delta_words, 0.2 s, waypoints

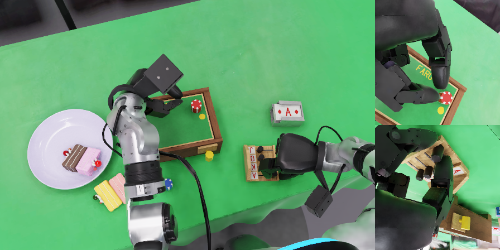R 206 756 203, -21 98 2, -98 -21 5, 18, tips 15 68 130, 14 95 125, -32 41 64. L -21 603 318, 75 66 -2, 10 -15 -98, 6, tips 7 -79 119, 7 -92 127, -39 -44 57. Camera 771, 0 92 40, 100 0 0

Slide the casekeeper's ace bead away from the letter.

R right 2 down 1 near 1 ccw 1 tipright 1 open 11t500499500i500500500 L right 1 tipaway 0 close 3t500500500i500499500
